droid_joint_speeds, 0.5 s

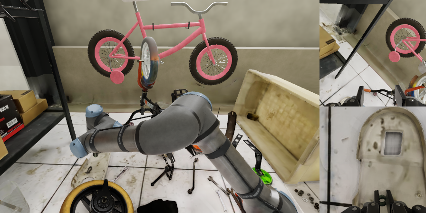R joints -39 -136 -69 -51 89 62, 625 227 52, 17 17 -97, -18 -96 -20, 14. L joints -69 -66 -75 -74 75 -29, 444 283 736, 84 4 -55, 38 -76 52, 48. Camera -127 -11 705, 88 -15 -45, -17 -99 0

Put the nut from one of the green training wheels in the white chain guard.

[0.00, -0.06, 0.01, 0.05, 0.00, 0.00, 0.99, 0.00, 0.00, 0.00, 0.00, 0.00, 0.00, 0.45]
